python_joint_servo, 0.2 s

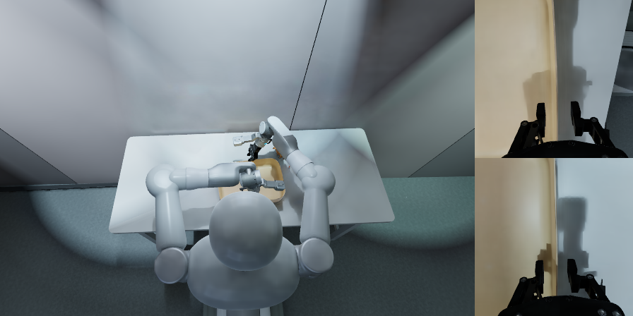R joints 90 12 -99 -40 30 17 76, 565 -66 124, -4 34 -94, 99 11 0, 27. L joints -102 8 104 -95 -103 67 3, 323 -87 125, 1 -17 -99, -99 -12 1, 28. Camera -94 16 1294, 49 -1 -87, -4 -100 -1
right.servo_j([1.566, 0.216, -1.727, -0.694, 0.523, 0.299, 1.335])
right.gripper.move(0.027)
left.servo_j([-1.782, 0.141, 1.813, -1.662, -1.805, 1.169, 0.053])
left.gripper.move(0.028)

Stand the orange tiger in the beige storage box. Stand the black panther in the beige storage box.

right.servo_j([1.582, 0.221, -1.734, -0.700, 0.528, 0.302, 1.342])
left.servo_j([-1.806, 0.142, 1.815, -1.667, -1.811, 1.172, 0.044])
